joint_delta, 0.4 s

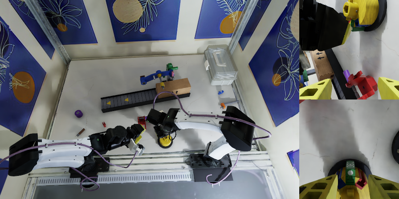R joints 63 83 49 -45 9 38, 149 -78 63, 21 8 -97, 40 -92 1, 33. L joints -70 56 14 9 -9 79, 130 35 102, 44 -72 -53, -37 40 -84, 51. Camera -196 -23 941, 53 1 -85, -3 -100 -3

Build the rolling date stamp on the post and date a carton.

R504480519469497505501
